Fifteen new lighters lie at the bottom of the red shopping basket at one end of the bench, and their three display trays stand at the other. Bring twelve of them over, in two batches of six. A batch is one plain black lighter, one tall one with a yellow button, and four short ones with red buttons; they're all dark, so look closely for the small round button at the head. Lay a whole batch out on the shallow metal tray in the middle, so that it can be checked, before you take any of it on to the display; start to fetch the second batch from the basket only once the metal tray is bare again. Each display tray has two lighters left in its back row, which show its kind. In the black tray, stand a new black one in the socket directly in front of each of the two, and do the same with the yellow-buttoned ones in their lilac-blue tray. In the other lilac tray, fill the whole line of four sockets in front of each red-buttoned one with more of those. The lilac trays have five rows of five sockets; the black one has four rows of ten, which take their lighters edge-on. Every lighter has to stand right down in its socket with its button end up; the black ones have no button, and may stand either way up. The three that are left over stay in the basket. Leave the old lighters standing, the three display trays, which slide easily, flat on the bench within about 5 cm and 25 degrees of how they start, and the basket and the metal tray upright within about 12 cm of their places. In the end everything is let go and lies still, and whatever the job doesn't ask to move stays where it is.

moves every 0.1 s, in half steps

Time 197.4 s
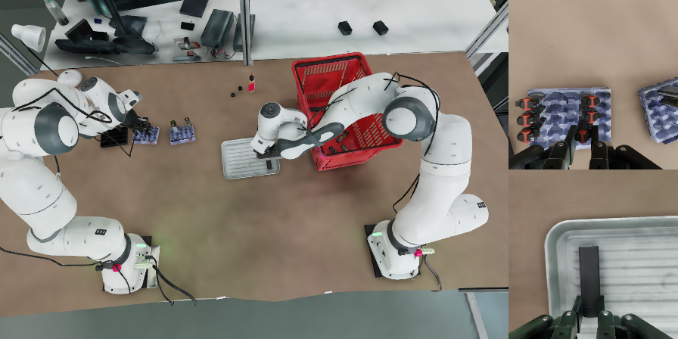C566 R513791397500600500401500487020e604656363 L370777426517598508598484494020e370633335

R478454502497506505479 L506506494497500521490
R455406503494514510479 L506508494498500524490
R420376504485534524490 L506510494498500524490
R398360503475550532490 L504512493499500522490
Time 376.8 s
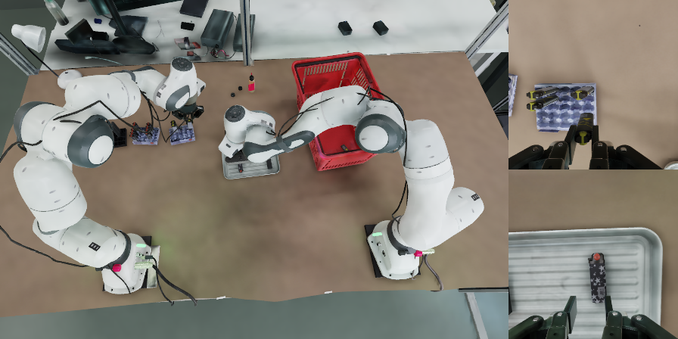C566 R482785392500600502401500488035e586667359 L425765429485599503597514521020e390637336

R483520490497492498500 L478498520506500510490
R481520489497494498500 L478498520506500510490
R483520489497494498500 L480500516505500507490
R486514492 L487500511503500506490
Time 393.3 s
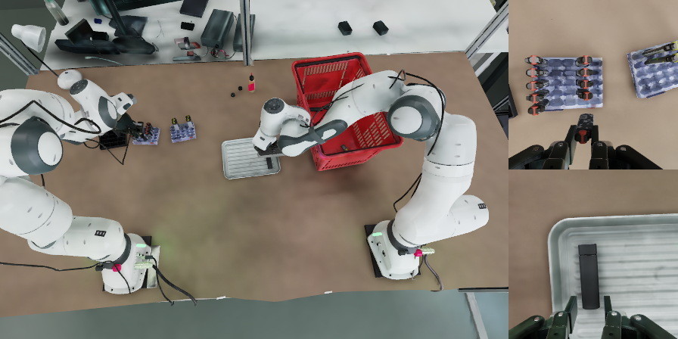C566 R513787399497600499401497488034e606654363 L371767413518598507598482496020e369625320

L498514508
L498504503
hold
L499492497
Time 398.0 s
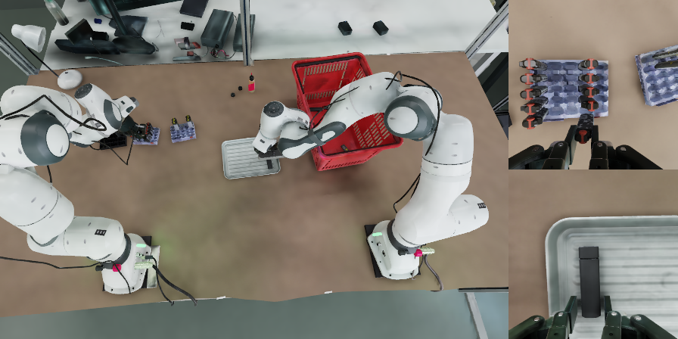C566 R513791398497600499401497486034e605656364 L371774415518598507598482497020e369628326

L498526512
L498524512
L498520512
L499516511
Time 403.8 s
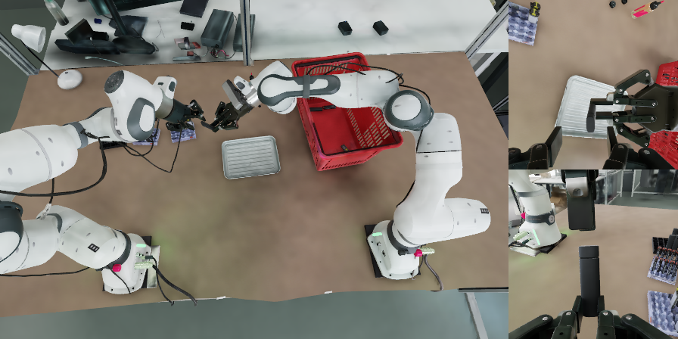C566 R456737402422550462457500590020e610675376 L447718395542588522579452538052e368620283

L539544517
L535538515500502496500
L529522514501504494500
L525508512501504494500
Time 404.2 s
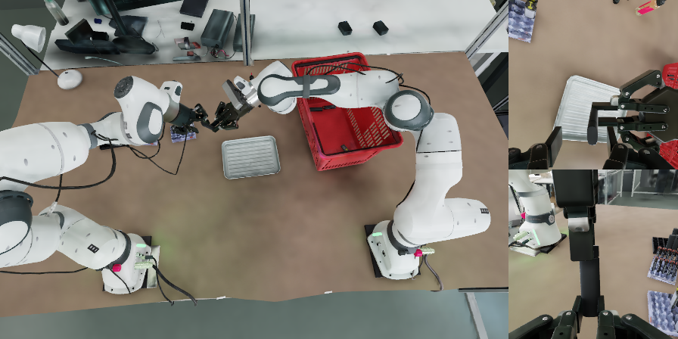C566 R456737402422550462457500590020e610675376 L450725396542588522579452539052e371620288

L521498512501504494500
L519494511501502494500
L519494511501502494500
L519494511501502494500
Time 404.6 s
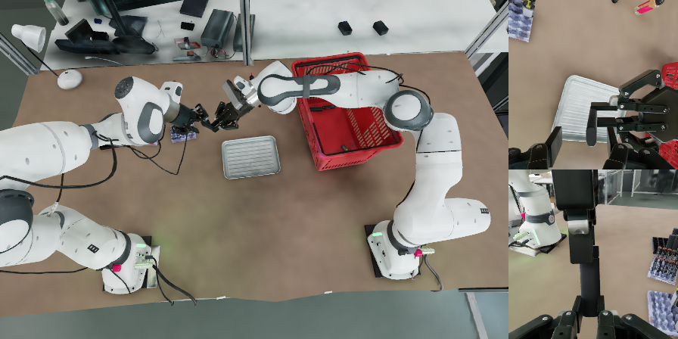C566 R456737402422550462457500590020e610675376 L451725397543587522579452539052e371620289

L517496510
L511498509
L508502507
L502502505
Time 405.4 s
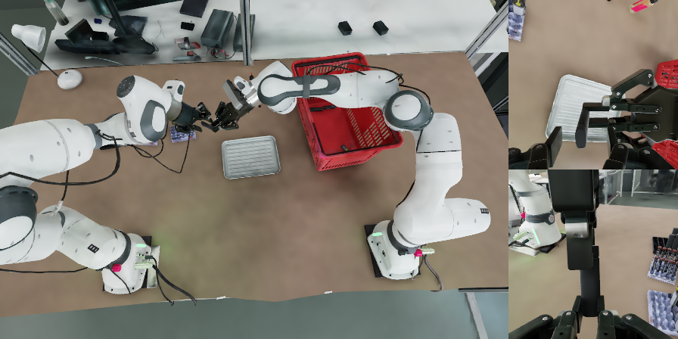C566 R456737402422550462457500590020e610675376 L453725398545587522578450538052e372620291

L497498498
L497498498
L497498496
L499498497
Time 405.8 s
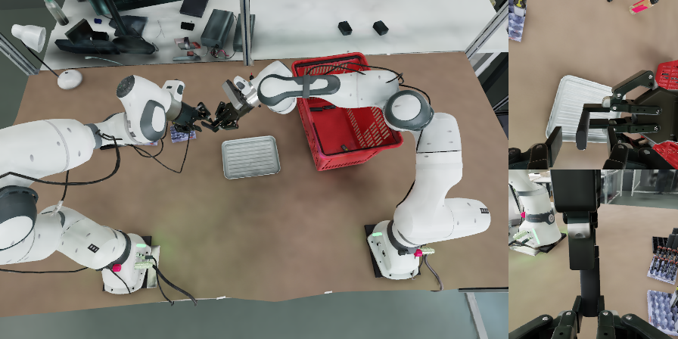C566 R456737402422550462457500590020e610675375 L453725398545587522578450538052e372620291

L499498497
L499498497
L499498497500500500460
R500498500 L499498497500500500460
R500500500 L499496497500500500460
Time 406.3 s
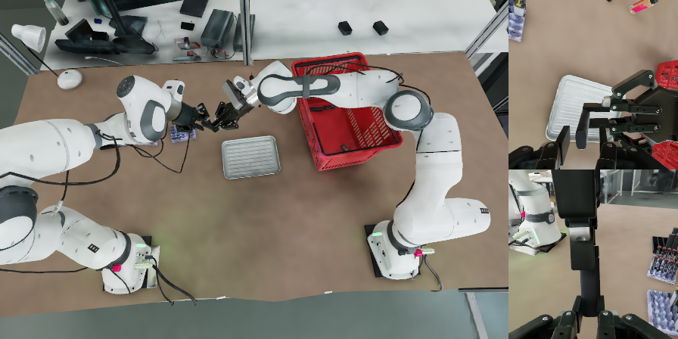C566 R456737402422550462457500590020e610675375 L453725398545587522578450538027e372620291

L499496497500500500465
L499496497500500500481
R501498498 L501496498500500500490
L501496498500500500490
R501500498 L501496498500500500490
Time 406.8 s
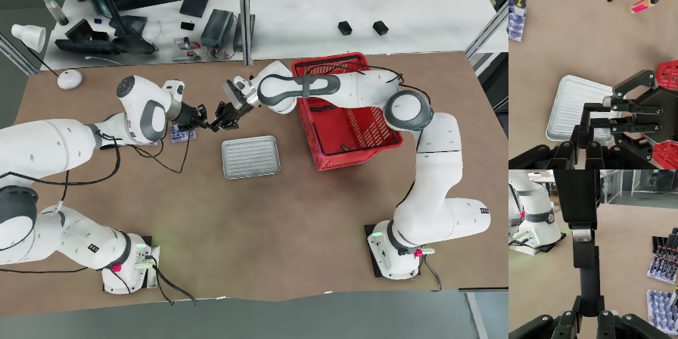C566 R456737402422550462457500590020e610675375 L453725398545587522578450538010e372620291

R501500498500500500514 L501496498
R501500498500500500512 L501496498
R515490506500500500512 L451508502501502503490
R531480515500500500505 L398520507502504508490
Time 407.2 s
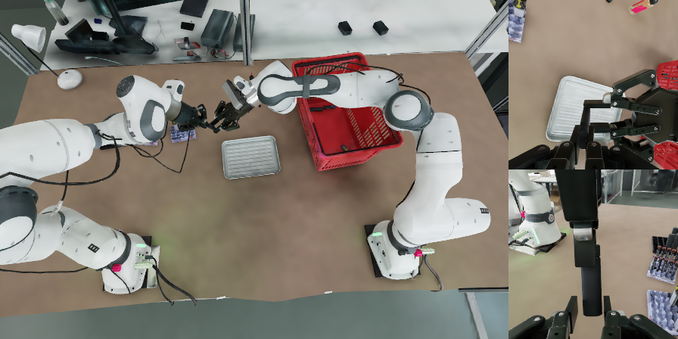C566 R456736402422550463457500590032e611674375 L451725399545587522578450537010e372620290

R553466525 L351534509500506512490
R572456531 L325540506501508514490
R578452529 L319542500501508514490
R576454524 L323542498501510514490
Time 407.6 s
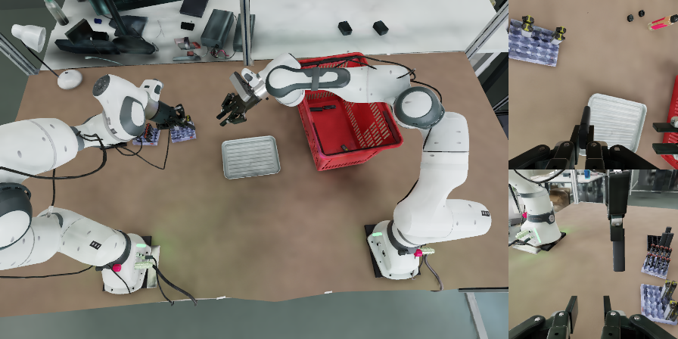C566 R465731408422551463457500590032e616671375 L428730403541588522581454535010e369620288

R562460516 L327542495500510516490
R551466510 L328542496502510517490
R536474506 L330542497502510517490
R528478504 L332542498500510516490
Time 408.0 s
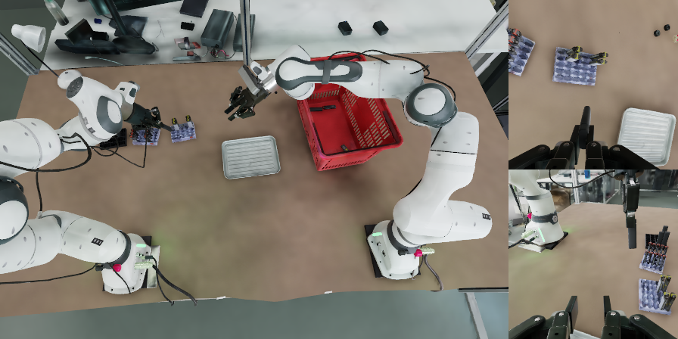C566 R471727410423551463457501591032e622667375 L405735405536590523585458532010e366620287

R518482501 L333544497500510516490
R512486500 L334544499499510518490
R507488499 L333548501499512518490
R507488499 L333554504497512517490
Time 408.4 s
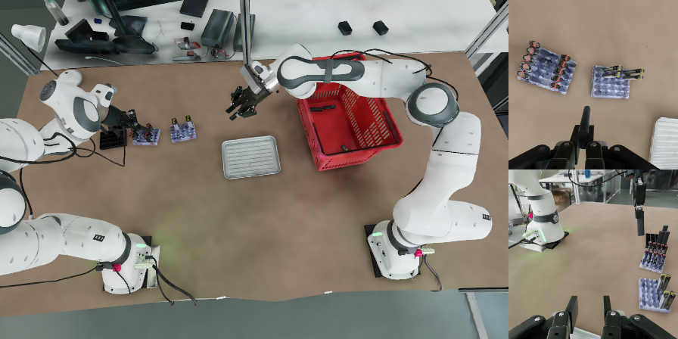C566 R473727410423551463457501590032e623666375 L381739406532592524588462528010e364620287

R507488499 L330560509497512519490
R506490501 L328562514495510518490
R504494500 L326564520494510519490
L325564522494510519490
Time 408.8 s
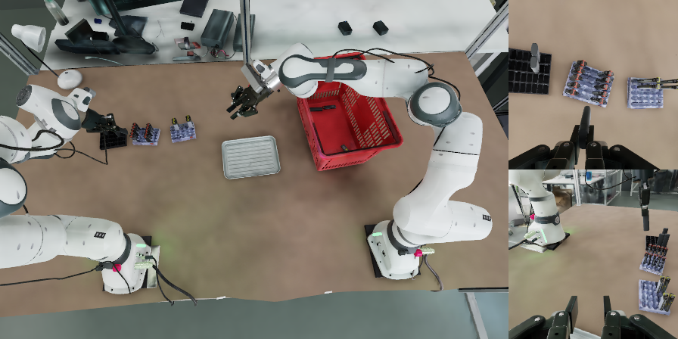C566 R474725410422551463457500590032e624666375 L354744407526593526592467523010e362620293

L327564523493510521490
L330564522494510519490
L350574527492510518490
L368582532493510517490
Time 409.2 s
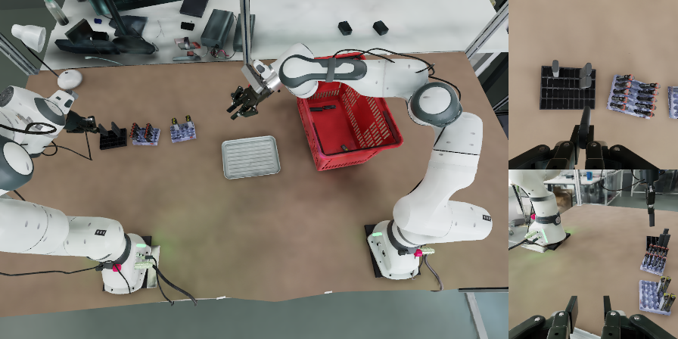C566 R474725410422550462456500590032e625666375 L331750409520595525595475520010e361622304

L403594540494508510490
L426602546493504508490
L448602544494502506490
L461596542494502506490
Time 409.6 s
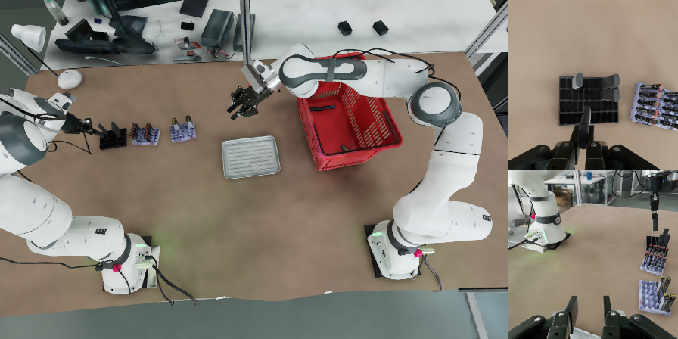C566 R474725410422550462456500590032e625666375 L322760414519595524596476518010e360626319

L472580535496502507490
L476566528496500507490
L477546517497500505490
L479534509
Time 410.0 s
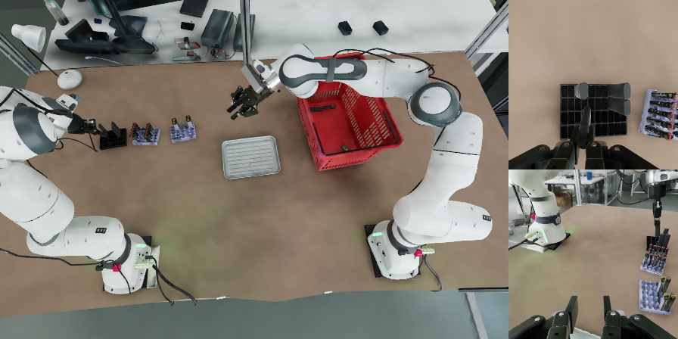C566 R474725410422550462456500590032e625666375 L321767418518596523596478518010e360629327

L479524504
L481522501
L483522502
L486522501
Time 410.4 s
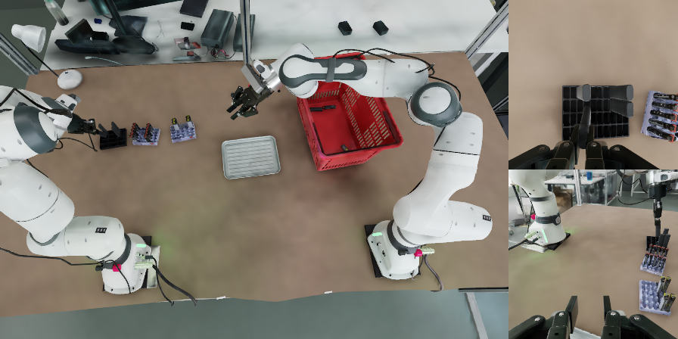C566 R474725410422550462456500590032e625666375 L320768418518596523596478518010e360630328

L487522502
L489518503
L492512502
L496504503
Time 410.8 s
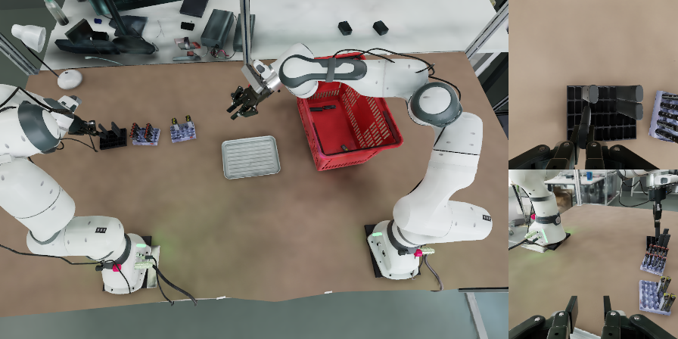C566 R474725410422550462456500590032e625666375 L318771418517596522596479518010e360631330

hold
L503494499
L503494499
L504496497
L504496497
L504496497
L504496497
L504496497
L504496497
L503494499
L503494502
L503498504
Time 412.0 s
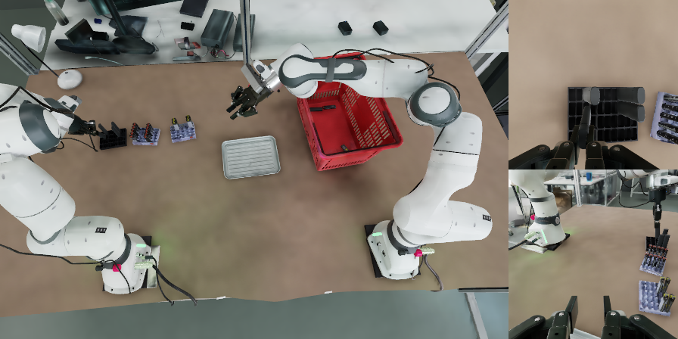C566 R474725410422550462457500590032e624667375 L318771419516596522596479518010e360631331

L502500505
L501502507
L500504509
L500506509
L497510510
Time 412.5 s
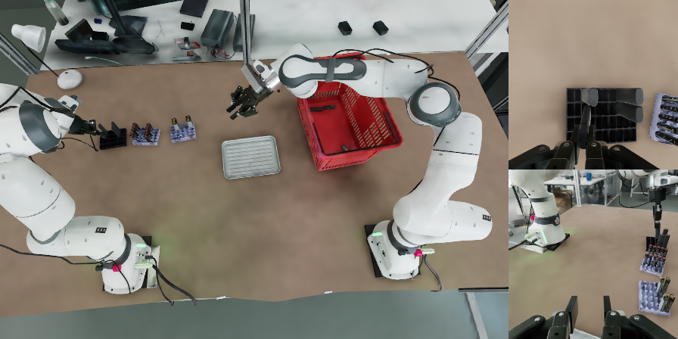C566 R474725410422550462457500590032e624667375 L319771419517596523596479518010e360631331

L497512510
L494514510
L492516510
L492516510
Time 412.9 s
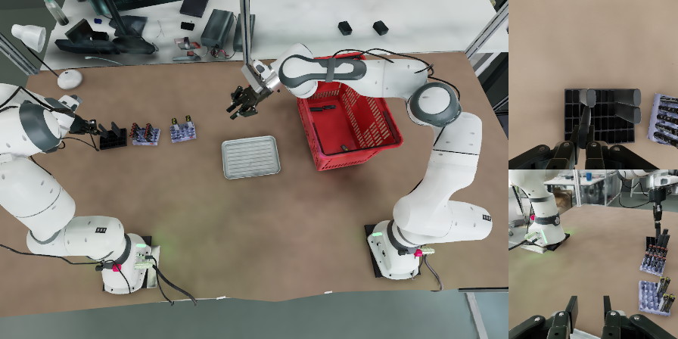C566 R474725410422550462457500590032e624667375 L319771420517596523596478518010e360631331

L491518509
L491520509
L489520508
L489520508
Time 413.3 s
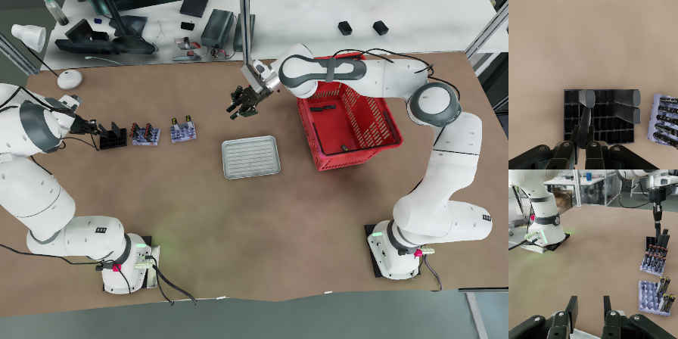C566 R474725410422550462457500590032e624667375 L319771420517596523596478518010e360632331

L489520508
L489518508
L489518508
L489516508
L492512507
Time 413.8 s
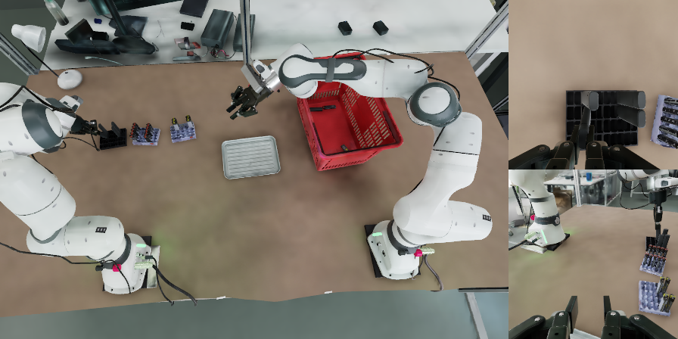C566 R474725410422550462457500590032e624667375 L318773420517596522596479518010e360633333

L495506504
hold
hold
L502498497
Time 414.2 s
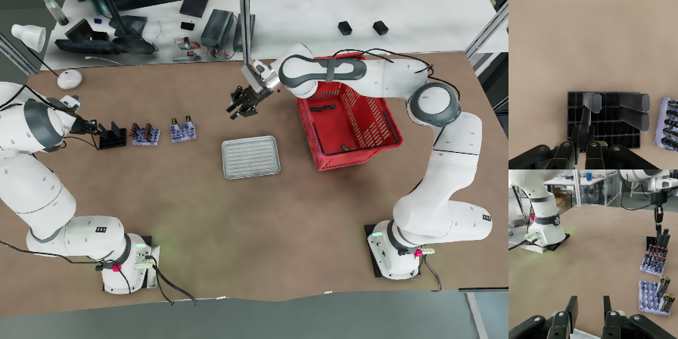C566 R474725410422550462457500590032e624667375 L318773421516596522596479518010e360633334

L502498497
L502498497
L502498497
L502498497
L502498497
L502498497
L502498497
L500496496
L500494496500504500490
L499494493
L499494493
L500494491
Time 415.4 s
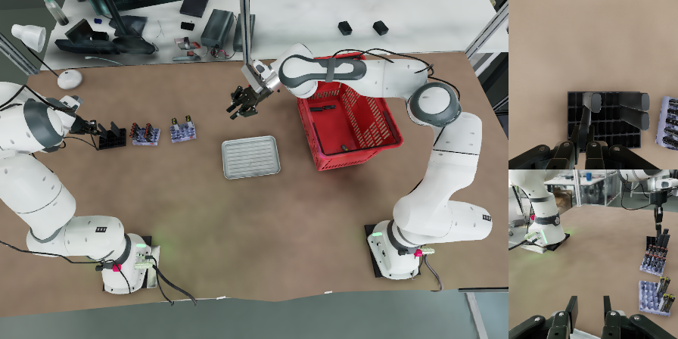C566 R474725410422550462457500590032e624667375 L317773421516596522596480517010e359633334

L500494491
L501494489
L502496488
L502496488
L503498486
L503498486
L503500486497500501490
L505500487
L505502487494500503490
L505502487493502505490
L507504488489502508490
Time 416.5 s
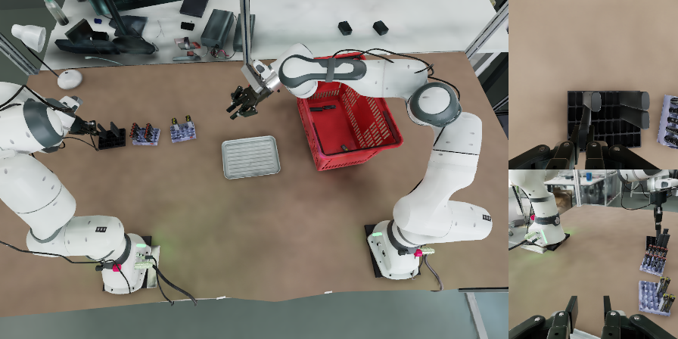C566 R474725410422550462457500590032e624667375 L317774420516596522597480516010e359633334

L509504489486502508490
L508504490485500510490
L505504491485500510490
L502504492485500510490
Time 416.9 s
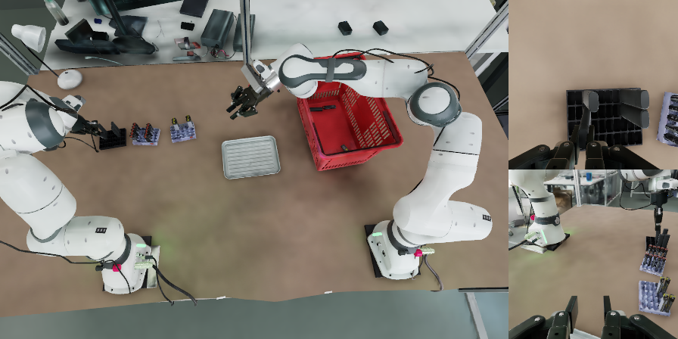C566 R474725410422550462457500590032e624667375 L318774420514597518597483516010e360633334

L499504493488500509490
L497504494489500508490
L495504493492498507490
L495506493493498505490
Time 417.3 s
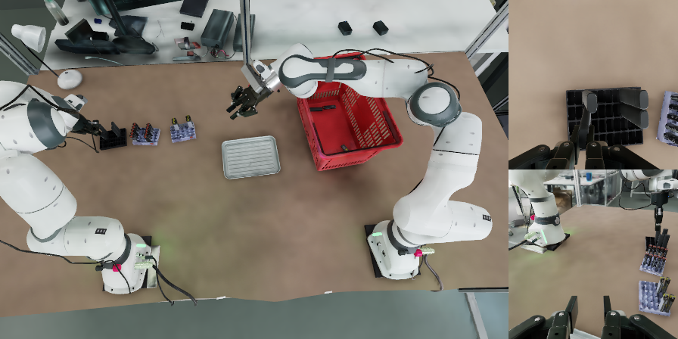C566 R474725410422550462457500590032e624667375 L319774420513598517598485516010e361633334

L495506493493498505490
L495504493493500505490
L497504496494500503490
hold
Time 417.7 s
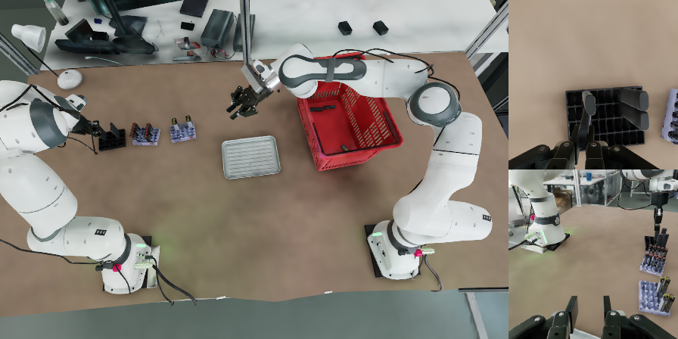C566 R474725410422550462457500590032e624667375 L318774419510598514598488516010e362634335

hold
hold
hold
hold
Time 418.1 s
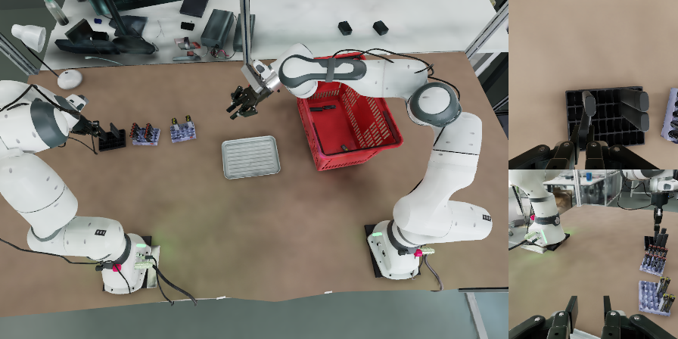C566 R474725410422550462457500590032e624667375 L318774419510599513598487516010e362634335

hold
hold
hold
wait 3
L500500500499494502490
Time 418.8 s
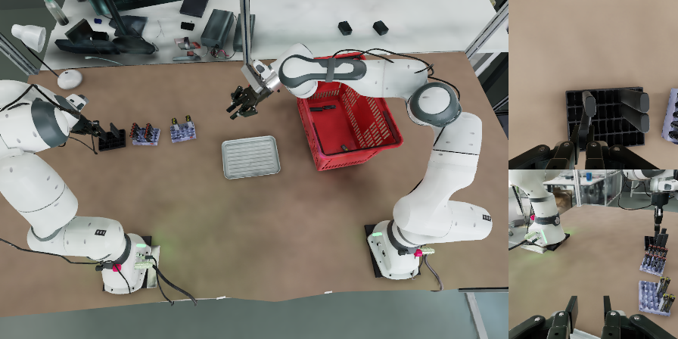C566 R474725410422550462457500590032e624667375 L318774419510599513598487517010e362634335

L500500500495490504490
L503500504492492507490
L507502508490496510490
L509504512487500511490
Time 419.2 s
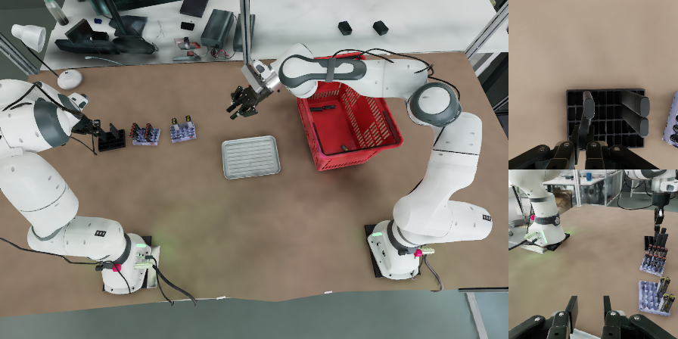C566 R474725410422550462457500590032e624667375 L318774419507599509598492521010e363634336

L511506513487500511490
L510506515488500509490
L508506514488500509490
L505504512490500506490
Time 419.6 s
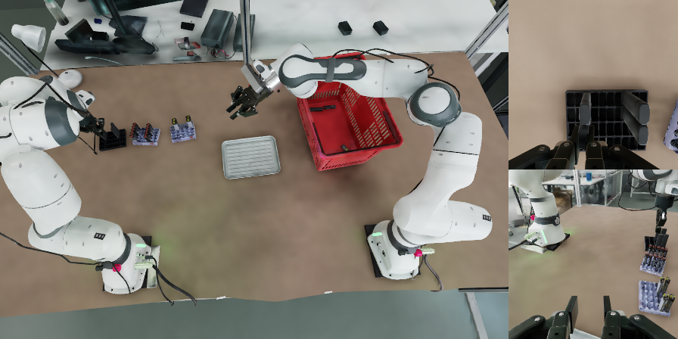C566 R474725410422550462457500590032e624667375 L320775421502600503598498521010e366636339

L504504509493500505490
L502502505495502504490
L501500503
L502500501499500502514
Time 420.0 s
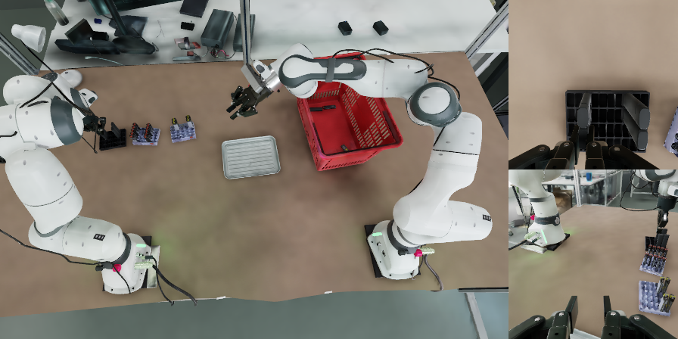C566 R474725410422550462457500590032e624667375 L320776422500600500598500521010e367637341

L502500501499500502512
L502500501499500502512
hold
L502484501
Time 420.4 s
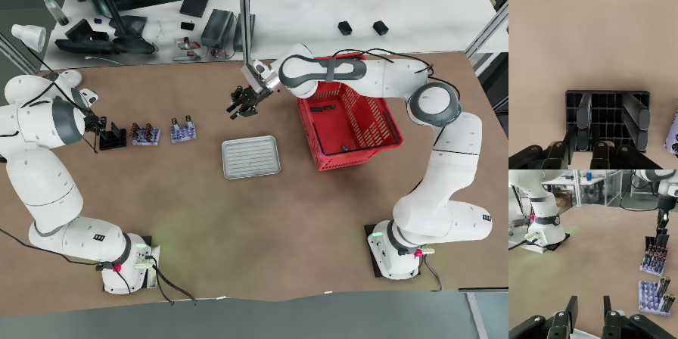C566 R474725410422550462457500590032e624667375 L320776422499600500598501521022e368637341

L500468500
L501434498
L504406497
L511378483503504495500
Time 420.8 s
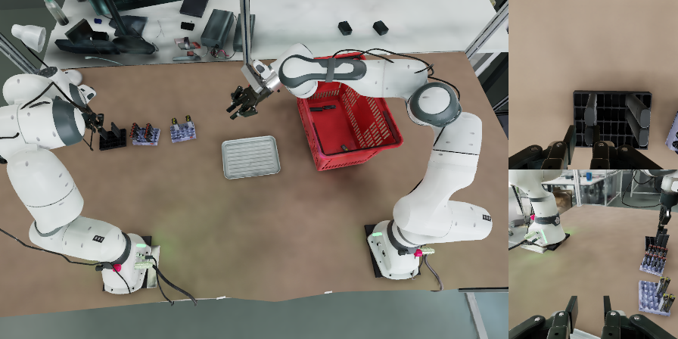C566 R474725410422550462457500590032e624667375 L319772423497600498598503520022e369637340

L517360469504508493500
L520364456505510491500
L523374451505512491500
L527398451507514492500
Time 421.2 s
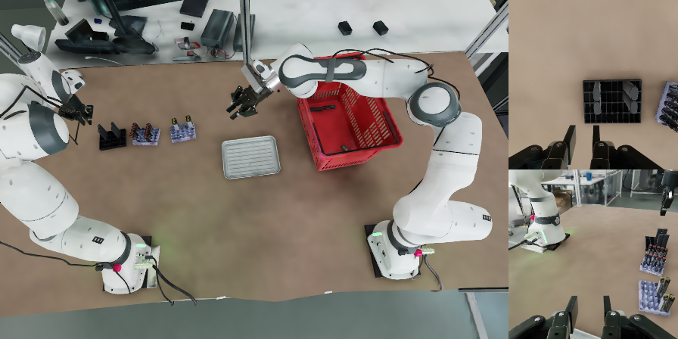C566 R474725410422550462457500590032e624667375 L317752421497600497599504516022e366629327

L530416455507514492500
L530438462505516491500
L529450468504516493500
L525468475504514493500
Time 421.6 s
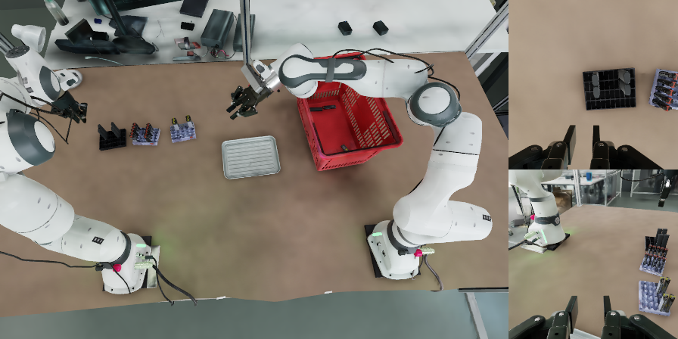C566 R474725410422550462457500590032e624667375 L318743417497600498599503511022e364625319

L524478481506512494500
L522486485506510494500
L521488487506508494500
L521488487506508494500
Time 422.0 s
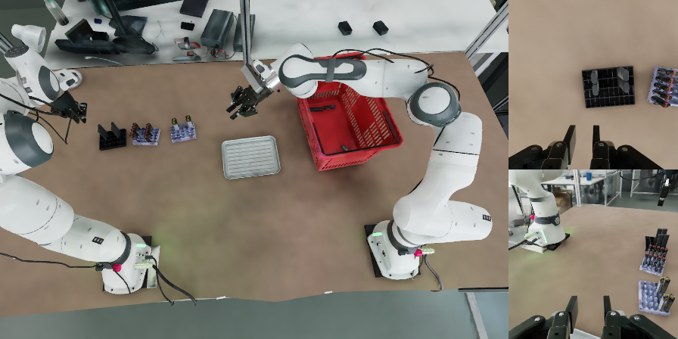C566 R474725410422550462457500590032e624667375 L319743416498600497599503510022e364625317

L520486488506508494500
L517486489506506494500
L513486493505504496500
L508490498
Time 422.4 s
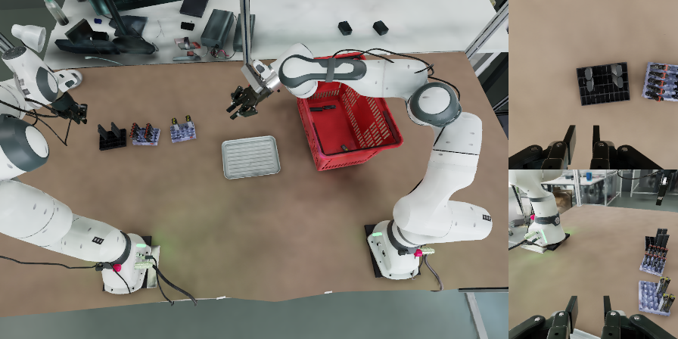C566 R474725410422550462457500590032e624667375 L321741414500600499600500507022e363624314

L503496502
L500500504
L497504505
L494504506
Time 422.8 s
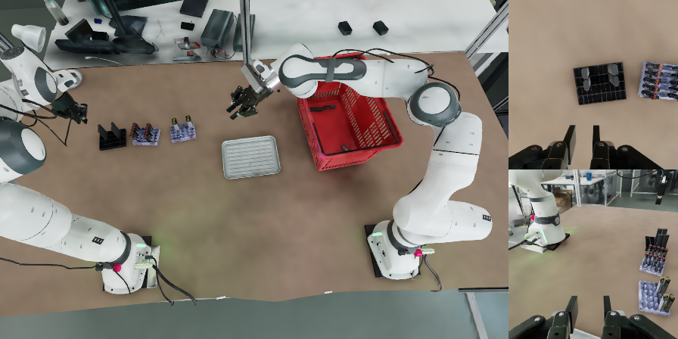C566 R474725410422550462457500590032e624667375 L322740414501600500600499506022e363623313

L493504505
L493506505
L494506503
L494506503
L494506503
L494506503
L494506503
L495504504
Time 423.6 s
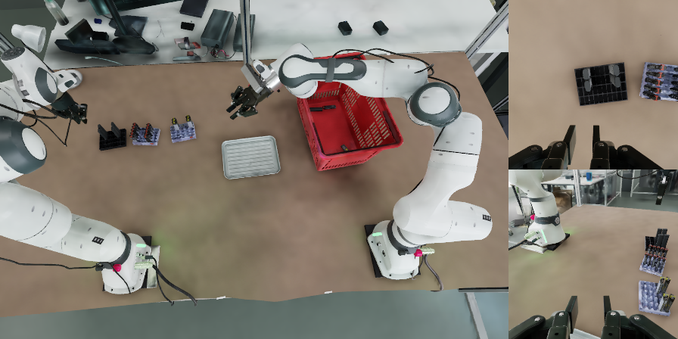C566 R474725410422550462457500590032e624667375 L321741414500600500600500507022e363624313

L498502503
L498498503
L498496503
L498496503
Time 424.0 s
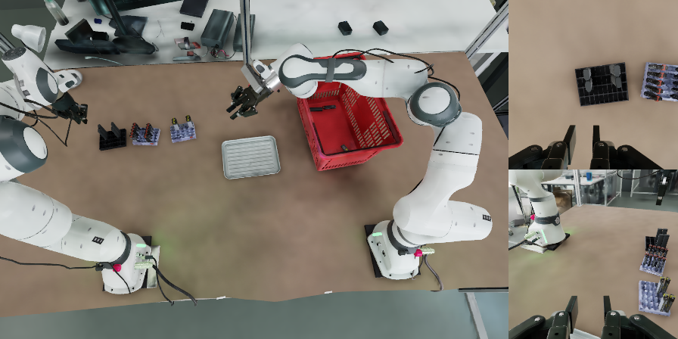C566 R474725410422550462457500590032e624667375 L321741415500600500600500506022e363624314

L499496502
hold
hold
hold
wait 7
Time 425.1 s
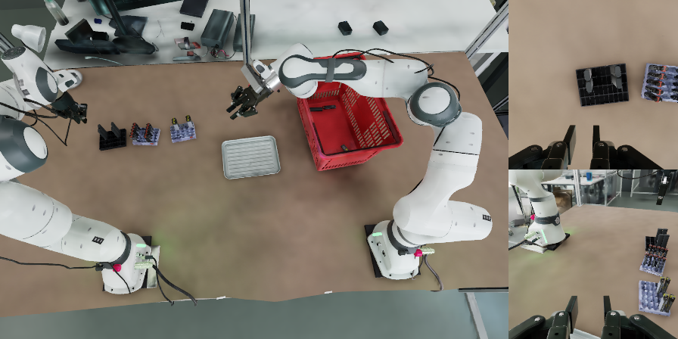C566 R474725410422550462457500590032e624667375 L321741415500600500600500507022e363624314

hold
hold
hold
hold
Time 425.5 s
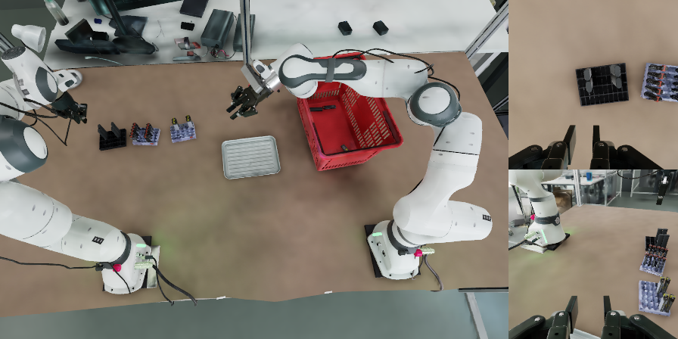C566 R474725410422550462457500590032e624667375 L321741415500600500600500507022e363624314

done
